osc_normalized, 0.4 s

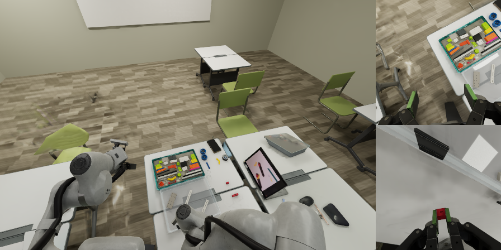R 108 -39 51, -14 -21 -97, 84 -55 -1, 18. L 351 356 395, 49 -1 -87, -2 -100 -1, 88. Camera -55 5 1137, 70 4 -71, 7 -100 1

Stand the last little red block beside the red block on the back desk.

[0.288, -0.105, 0.178, -0.003, -0.007, 0.143, 1.00, 0.000, 0.000, 0.000, 0.000, 0.000, 0.000, -1.00]
